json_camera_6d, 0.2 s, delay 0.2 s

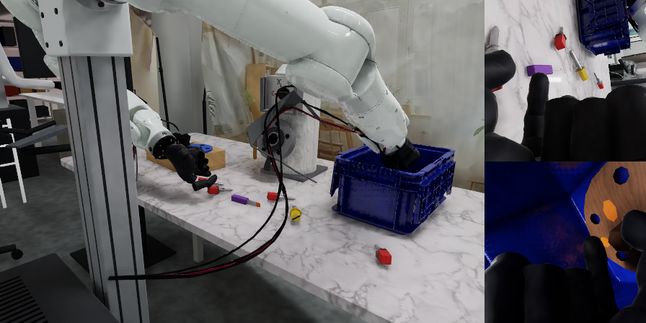R 433 55 905, 25 96 15, -60 28 -75, 25, tips -15 -140 196, -4 -166 189, -30 -138 94, -13 -136 83, 2 -128 80. L -87 41 953, 72 39 57, 52 24 -82, 24, tips -32 151 184, -21 171 180, -29 139 86, -18 136 76, 1 130 70. Camera 371, 0 -96 -29
{"right": {"position": [0.433, 0.055, 0.905], "rotation": [0.759, -0.098, -0.644, -0.601, 0.277, -0.750], "gripper": 0.025, "thumb": [-0.015, -0.140, 0.196], "index": [-0.004, -0.166, 0.189], "middle": [-0.030, -0.138, 0.094], "ring": [-0.013, -0.136, 0.083], "little": [0.002, -0.128, 0.080]}, "left": {"position": [-0.087, 0.041, 0.953], "rotation": [0.463, -0.886, 0.029, 0.518, 0.244, -0.820], "gripper": 0.024, "thumb": [-0.032, 0.151, 0.184], "index": [-0.021, 0.171, 0.180], "middle": [-0.029, 0.139, 0.086], "ring": [-0.018, 0.136, 0.076], "little": [0.001, 0.130, 0.070]}}

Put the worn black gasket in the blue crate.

{"right": {"position": [0.432, 0.039, 0.900], "rotation": [0.761, -0.098, -0.641, -0.600, 0.271, -0.753], "gripper": 0.028, "thumb": [-0.015, -0.140, 0.196], "index": [-0.004, -0.165, 0.189], "middle": [-0.030, -0.138, 0.094], "ring": [-0.013, -0.136, 0.083], "little": [0.002, -0.128, 0.080]}, "left": {"position": [-0.087, 0.041, 0.953], "rotation": [0.463, -0.886, 0.029, 0.518, 0.244, -0.820], "gripper": 0.027, "thumb": [-0.031, 0.152, 0.184], "index": [-0.020, 0.171, 0.180], "middle": [-0.029, 0.139, 0.086], "ring": [-0.018, 0.136, 0.076], "little": [0.001, 0.130, 0.070]}}
